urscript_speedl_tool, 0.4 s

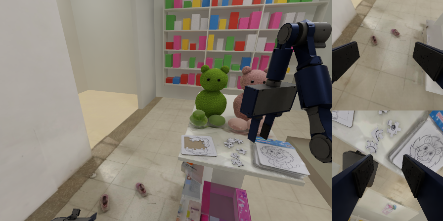R 306 289 445, 0 100 1, 95 0 30, 43. L -377 754 472, 1 66 75, 100 0 -1, 86. Base. Camera 404, 0 41 91, 100 0 0

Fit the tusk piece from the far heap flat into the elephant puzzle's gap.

speedl(in_tool([0.000, 0.000, 0.000, 0.00, 0.00, 0.00]), a=5) # right
rq_move(128) # right
speedl(in_tool([0.000, 0.000, 0.000, 0.00, 0.00, 0.00]), a=5) # left
rq_move(0) # left
set_base([0.050, -0.002, 0.034])
